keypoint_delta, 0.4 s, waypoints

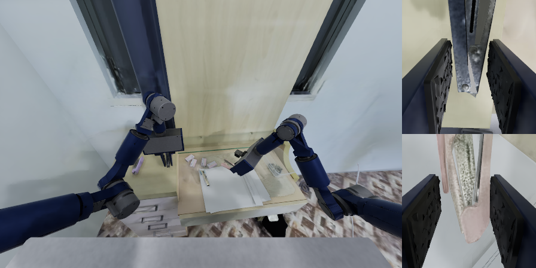R 163 539 375, -28 93 24, 66 1 75, 30. L -143 497 373, 0 100 0, 99 0 15, 22. Base. Camera 657, 0 66 75, 100 0 0

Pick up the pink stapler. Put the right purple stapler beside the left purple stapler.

R405475504503499480470499474 L421517497489500498512500502 B500500501
